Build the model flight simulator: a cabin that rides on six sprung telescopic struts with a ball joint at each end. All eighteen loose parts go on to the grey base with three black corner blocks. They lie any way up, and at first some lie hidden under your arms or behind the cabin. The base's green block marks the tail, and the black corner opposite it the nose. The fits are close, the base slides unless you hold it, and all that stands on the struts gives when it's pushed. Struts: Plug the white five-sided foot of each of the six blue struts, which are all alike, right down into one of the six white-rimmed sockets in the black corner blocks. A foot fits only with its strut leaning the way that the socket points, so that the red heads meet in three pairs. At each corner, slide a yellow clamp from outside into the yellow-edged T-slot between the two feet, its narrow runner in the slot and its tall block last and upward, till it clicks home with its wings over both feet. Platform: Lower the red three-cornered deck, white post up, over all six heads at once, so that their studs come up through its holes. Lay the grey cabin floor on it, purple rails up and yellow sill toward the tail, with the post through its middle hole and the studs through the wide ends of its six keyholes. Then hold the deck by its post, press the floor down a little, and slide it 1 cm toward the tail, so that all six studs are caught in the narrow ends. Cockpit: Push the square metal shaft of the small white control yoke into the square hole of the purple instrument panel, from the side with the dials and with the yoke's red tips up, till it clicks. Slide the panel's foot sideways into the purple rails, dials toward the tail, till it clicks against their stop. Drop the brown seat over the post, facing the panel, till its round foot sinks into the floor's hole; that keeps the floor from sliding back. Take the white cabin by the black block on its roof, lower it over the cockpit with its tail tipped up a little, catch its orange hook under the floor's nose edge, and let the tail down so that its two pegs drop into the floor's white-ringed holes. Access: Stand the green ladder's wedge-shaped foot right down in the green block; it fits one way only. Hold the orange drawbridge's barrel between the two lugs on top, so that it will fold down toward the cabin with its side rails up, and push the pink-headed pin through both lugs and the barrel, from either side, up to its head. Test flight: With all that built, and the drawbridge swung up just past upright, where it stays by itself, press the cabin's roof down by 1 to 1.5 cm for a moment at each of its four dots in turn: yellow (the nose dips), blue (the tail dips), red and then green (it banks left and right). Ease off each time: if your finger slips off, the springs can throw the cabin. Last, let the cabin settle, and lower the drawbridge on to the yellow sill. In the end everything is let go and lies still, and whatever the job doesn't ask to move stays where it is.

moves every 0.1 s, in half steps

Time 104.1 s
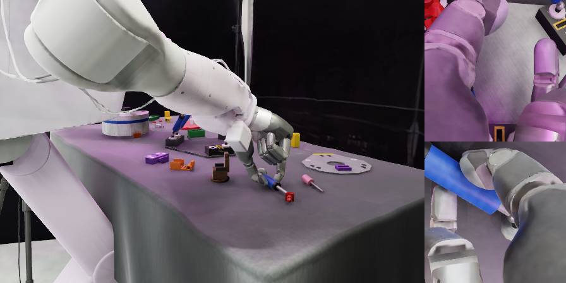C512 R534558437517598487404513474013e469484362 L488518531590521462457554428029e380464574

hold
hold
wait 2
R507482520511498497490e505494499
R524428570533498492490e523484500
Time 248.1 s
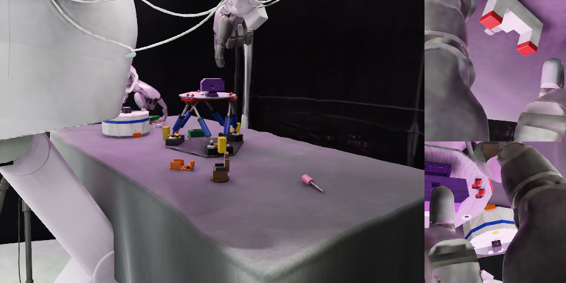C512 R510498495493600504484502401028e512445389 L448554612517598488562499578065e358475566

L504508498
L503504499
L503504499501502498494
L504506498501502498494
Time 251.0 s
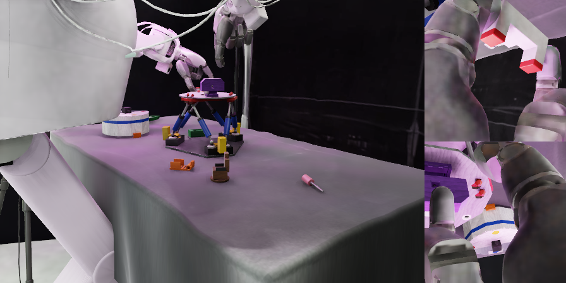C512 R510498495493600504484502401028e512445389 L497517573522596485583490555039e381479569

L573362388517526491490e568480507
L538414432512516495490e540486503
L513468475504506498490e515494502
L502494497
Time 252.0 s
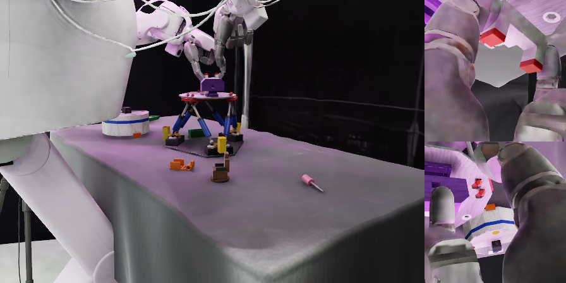C512 R510498495493600504484502401028e512445389 L501510535511598483594495534039e393479568

L481524403497518510490e522512490
L497502485
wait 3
L501500498
L501500494
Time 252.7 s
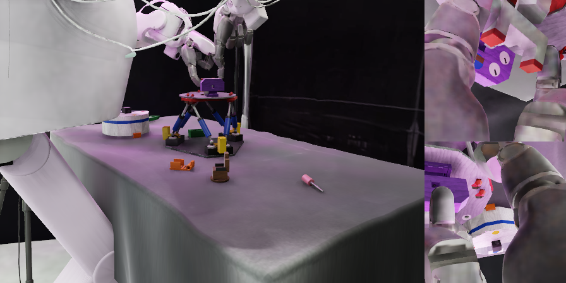C512 R510498495493600504484502401028e512445389 L500512527508598482596497529039e396480567

L501500494
L501500494
L501500494
L502500492
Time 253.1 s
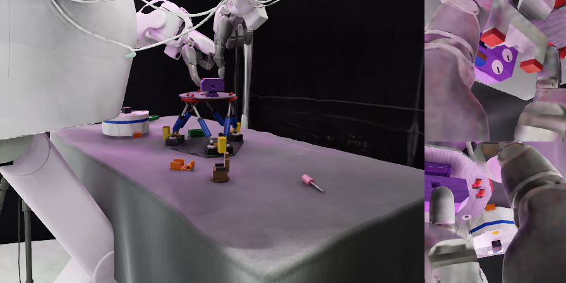C512 R510498495493600504484502401028e512445389 L500512527509598482596497529039e396481567

L502500492
L501500491
L501502491
L501502491
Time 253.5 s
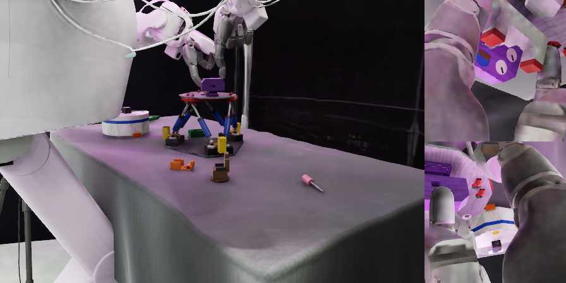C512 R510498495493600504484502401028e512445389 L501512525509598482596497529039e397481566

L501500491
L501500491
L500500496
hold
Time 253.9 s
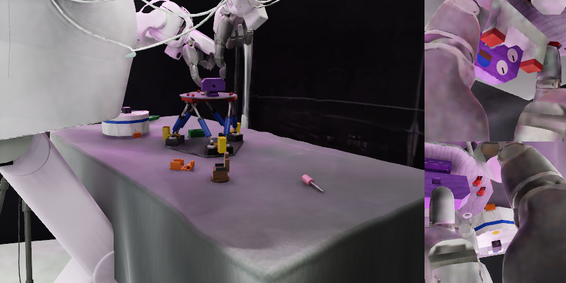C512 R510498495493600504484502401028e512445389 L501512524509598482596497529039e398481566

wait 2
L499500502
L498500503
L499500506
L498500508
L498500508
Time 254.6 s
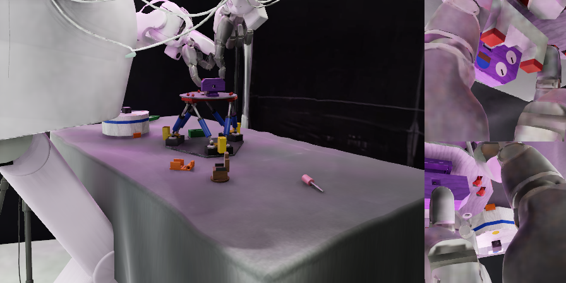C512 R510498495493600504484502401028e512445389 L500512525508598482596498529039e397481566

L499500509
L499498509
L499498509
L500498504
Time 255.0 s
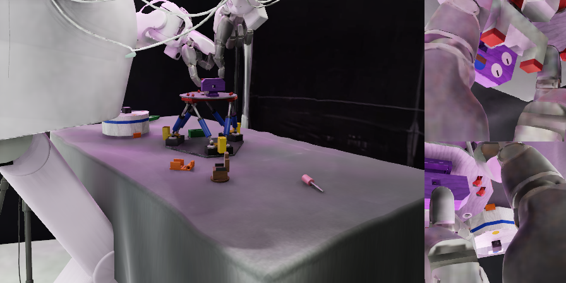C512 R510498495493600504484502401028e512445389 L500512526508598481596498529039e397481567

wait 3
L501500503
L501500505501498498490
L500498504
L499500502
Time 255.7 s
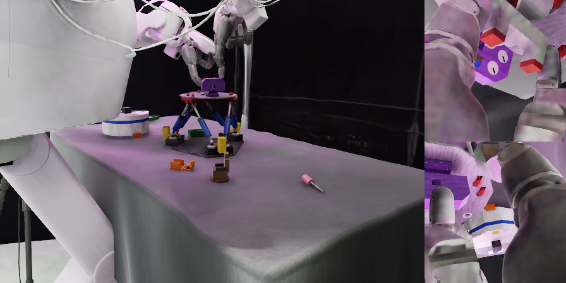C512 R510498495493600504484502401028e512445389 L500511527509598482595497530039e396481567

hold
hold
L502502497
L502502492
L502500492500502500490
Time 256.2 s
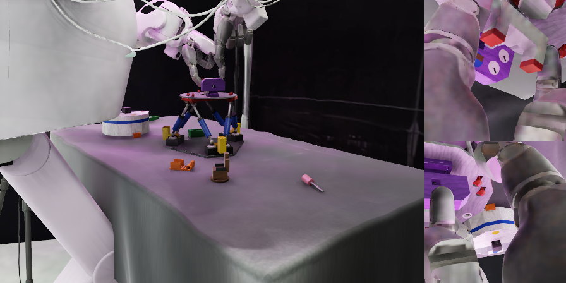C512 R510498495493600504484502401028e512445389 L501512526509598482595497530039e397481567

L501500494
L501500494
L502502492
L502502492
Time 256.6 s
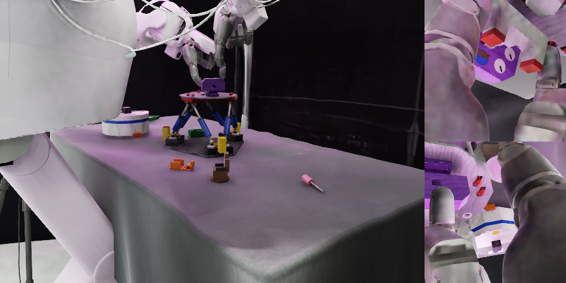C512 R510498495493600504484502401028e512445389 L501512525509598482596497529039e398481566

L501500494
L501500494
L500502493
L501502491
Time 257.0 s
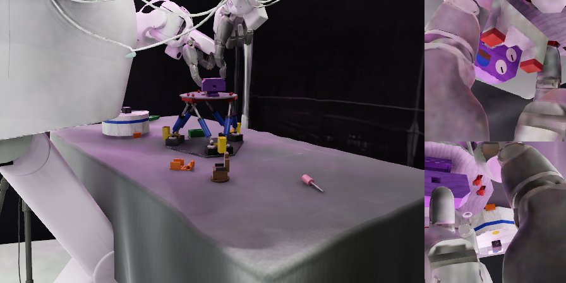C512 R510498495493600504484502401028e512445389 L501512524509598482596496529039e398482566

L502500492
L501500494
hold
hold
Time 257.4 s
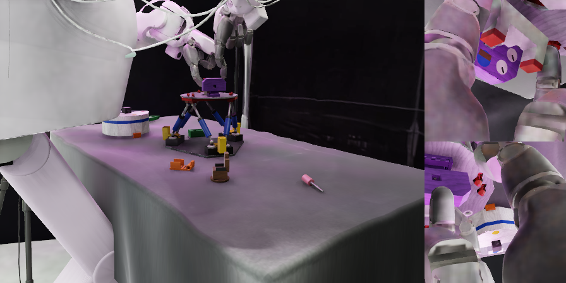C512 R510498495493600504484502401028e512445389 L502512523509598482596496529039e399482566

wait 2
L499500502
L499500506
L498500508
L499500506
L499500506
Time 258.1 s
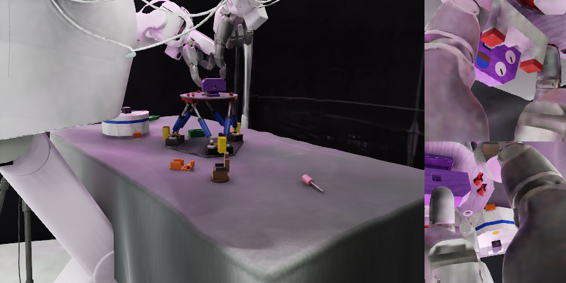C512 R510498495493600504484502401028e512445389 L501512524509598482596497529039e398482566

L499500509
L499498509
L500498507
L500500504
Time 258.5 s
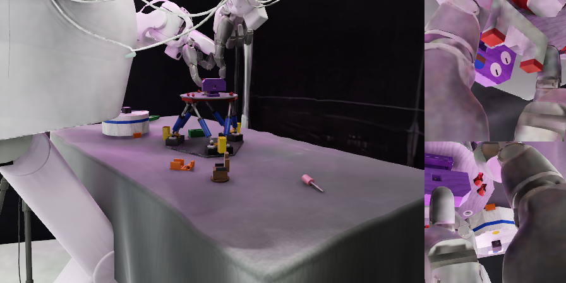C512 R510498495493600504484502401028e512445389 L501512525509598482596497529039e398481566

hold
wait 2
L501498498
L502498497502502501490
L503498495
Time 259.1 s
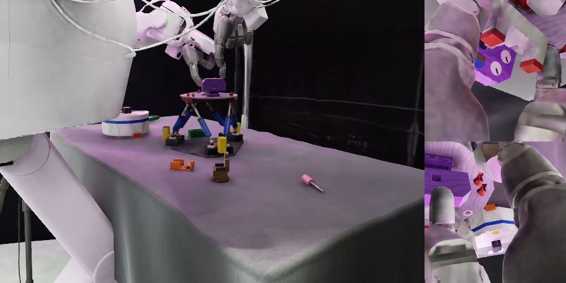C512 R510498495493600504484502401028e512445389 L501512525508598482596497529039e398481566

L502500492
L502500492
L502500492
L501502494
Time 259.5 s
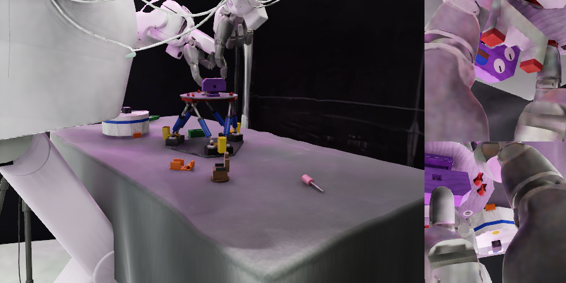C512 R510498495493600504484502401028e512445389 L502511523508598483596497529038e399481566

L500502496
L501500494
L501500491
L501500491
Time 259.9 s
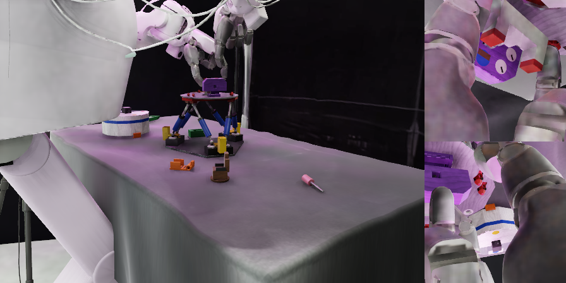C512 R510498495493600504484502401028e512445389 L502511522508598483596497529038e400482565

L501500494
L500500496
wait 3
L499500502
L499500506
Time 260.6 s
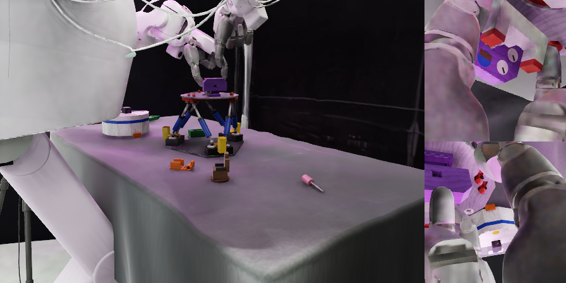C512 R510498495493600504484502401028e512445389 L502512522508598483596497528038e400482565

L498500508
L499500506
L500498507
L499498509
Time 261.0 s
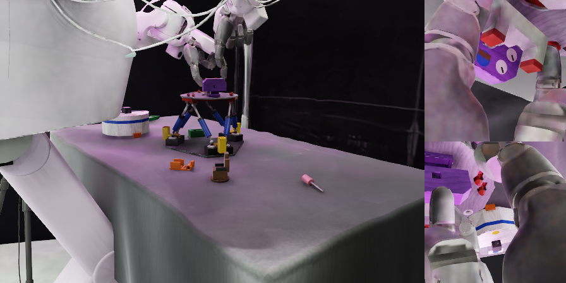C512 R510498495493600504484502401028e512445389 L502511523508598482596497528038e399481566

L499500509
L499500509
L499498506
hold
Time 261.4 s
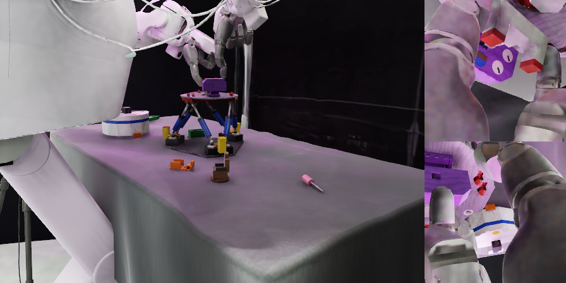C512 R510498495493600504484502401028e512445389 L501511524508598482596497528038e399481566

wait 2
L500500504
L499502506
L499502506
L500502504
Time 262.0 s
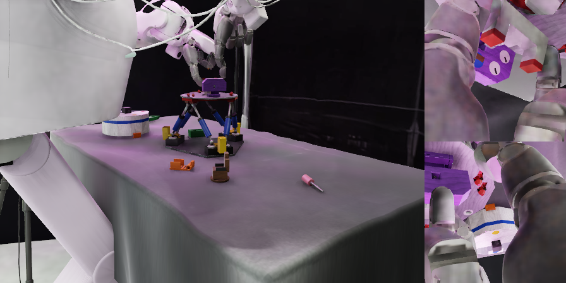C512 R510498495493600504484502401028e512445389 L501512525508598482596497528038e398481566

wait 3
L499500497
L501500494
L501500494
L500500493
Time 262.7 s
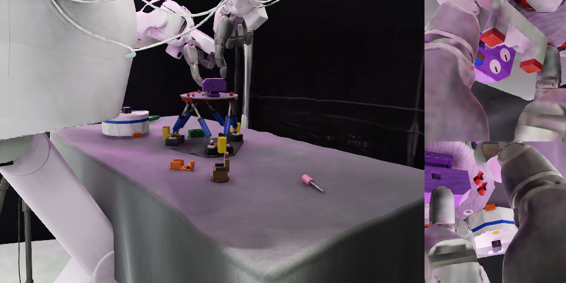C512 R510498495493600504484502401028e512445389 L502511524509598483596497529038e399481566

L501502491
L502502492
L502500492
L501500494
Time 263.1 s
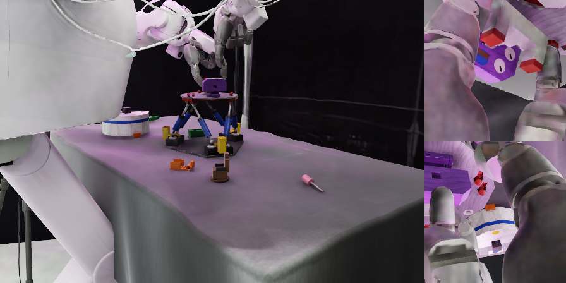C512 R510498495493600504484502401028e512445389 L502511523508598483596497529038e400482566

L500502493
L500502493
L501500491
L501500491
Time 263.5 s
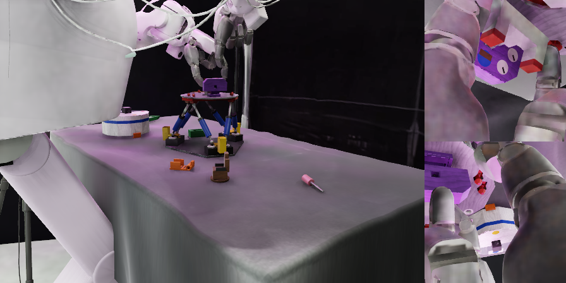C512 R510498495493600504484502401028e512445389 L502512522508598483596497529038e400482565

L500500493
L500500496
hold
hold
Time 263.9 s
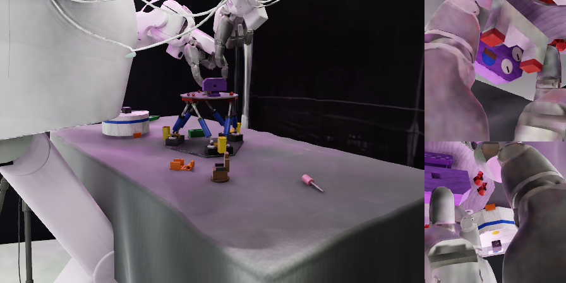C512 R510498495493600504484502401028e512446389 L502512521508598483596497528038e401482565

hold
R499500502e500504500
R496502507504502505500e499512497
R494506510511504509500e498524492
R497506512516508512500e494534487
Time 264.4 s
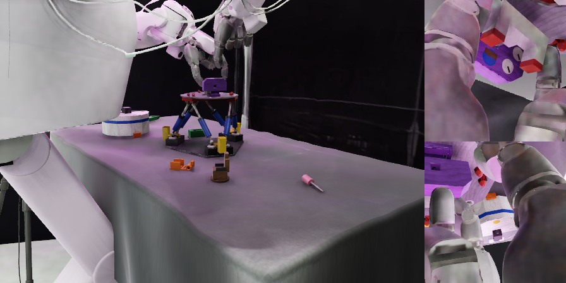C512 R509498497489599510481508402028e511449388 L502512521508598483596497528038e401482565

R500506512517510515500e491540483
R505506508519512516500e488542481
R512508503519514516500e484540476
R517510499516516512500e484534476
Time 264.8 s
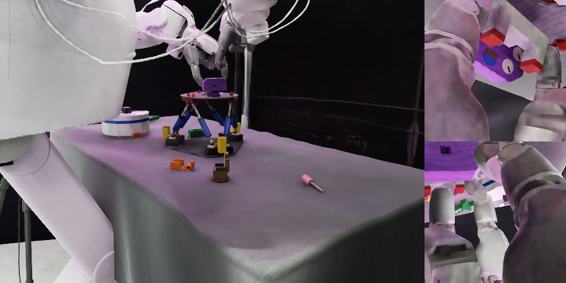C512 R511499498480595525470519406028e508457384 L502512521508598483596497528038e401482565

R519510495514516511500e483528478
R518508492511512509500e483522481
R516506493508510507500e488516486
R510504494505506503500e492510490
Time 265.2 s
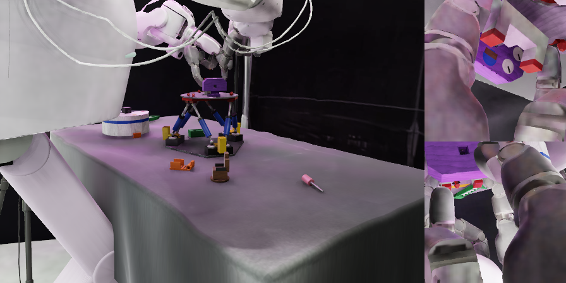C512 R514501497477591534462524411028e505462380 L502512521508598483596497528038e401482565

R504502498e496504495
hold
hold
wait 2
R498502503502500501500e500504500
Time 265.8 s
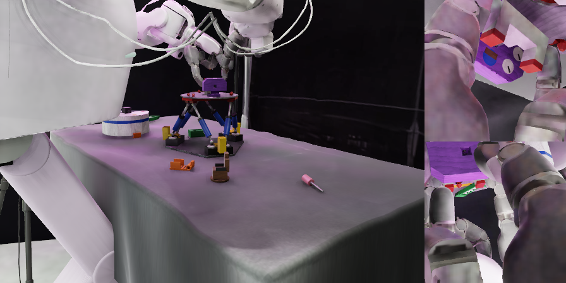C512 R514501497477591535461525411028e505463380 L502512521508598483596497528038e401482565

R486506512508500507500e498514503
R469508526517498515500e497526505
R456510532525498521500e493538508
R449512535530500527500e489550507
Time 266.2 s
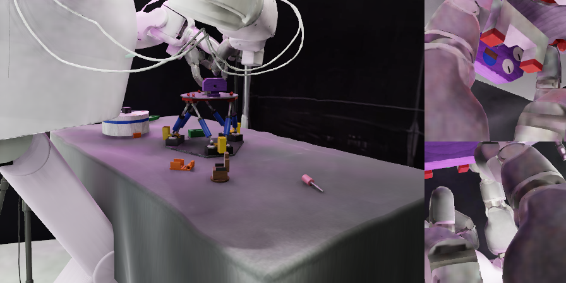C512 R507502503466581548458533415028e503469381 L502512521508598483596497528038e401482565

R449510535536502530500e480558507
R457508530538508534500e471564502
R467506520539516537500e460566497
R479508508539522537500e450564491
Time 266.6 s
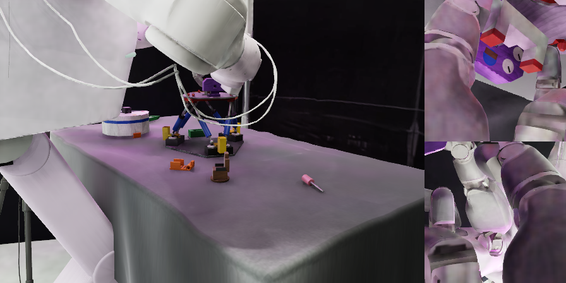C512 R499503509455552572441543432028e496482381 L502512521508598483596497528038e401482565

R493512496535528535500e443560487
R507518483530534532500e438552482
R516524472527536530500e437542481
R519526467521534524500e439534481
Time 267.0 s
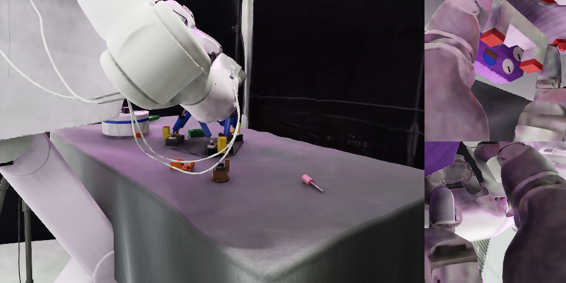C512 R501507505467524592417540460028e484493377 L502512521508598483596497528038e401482565

R518526466515530518500e447524483
R516522470511522513500e461514487
R508514482505514508500e477508491
R504504493501506503500e490502497
